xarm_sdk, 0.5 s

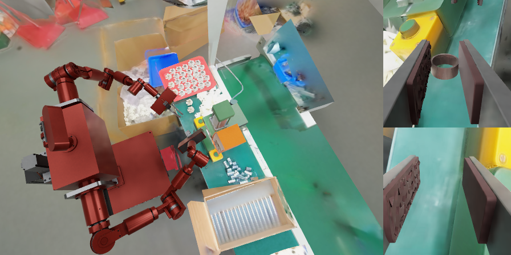R 504 -28 64, 22 50 -83, 93 15 34, 29. L 474 105 95, 49 -75 -44, -86 -34 -38, 19. Camera 376 -332 1241, 11 28 -95, 93 -37 0
right.set_servo_cartesian([504.0, -27.6, 64.0, 157.7, -25.6, 109.4])
right.set_gripper_position(259)
left.set_servo_cartesian([474.0, 105.3, 95.4, -138.8, -54.4, -103.8])
left.set_gripper_position(172)

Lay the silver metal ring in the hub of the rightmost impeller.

right.set_servo_cartesian([479.4, -143.6, 62.1, 178.1, -13.4, 62.5])
right.set_gripper_position(252)
left.set_servo_cartesian([490.8, 234.3, 92.7, -164.1, -59.9, -77.1])
left.set_gripper_position(117)
